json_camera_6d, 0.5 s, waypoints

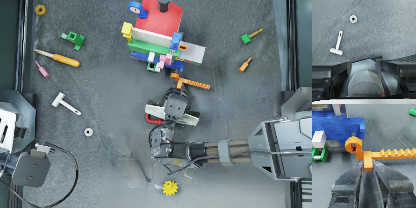R 69 -53 689, 25 -84 48, 96 26 -5, 12. L -291 88 496, 2 8 100, -28 96 -7, 37. Camera 719, -1 -8 -100
{"right": {"position": [0.069, -0.053, 0.689], "rotation": [0.081, -0.472, -0.878, 0.964, 0.262, -0.051], "gripper": 0.012}, "left": {"position": [-0.291, 0.088, 0.496], "rotation": [0.961, 0.274, -0.040, -0.276, 0.958, -0.074], "gripper": 0.037}}

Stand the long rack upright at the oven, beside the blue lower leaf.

{"right": {"position": [0.070, -0.059, 0.689], "rotation": [0.083, -0.469, -0.879, 0.963, 0.263, -0.049], "gripper": 0.000}, "left": {"position": [-0.291, 0.088, 0.496], "rotation": [0.961, 0.275, -0.040, -0.277, 0.958, -0.073], "gripper": 0.038}}
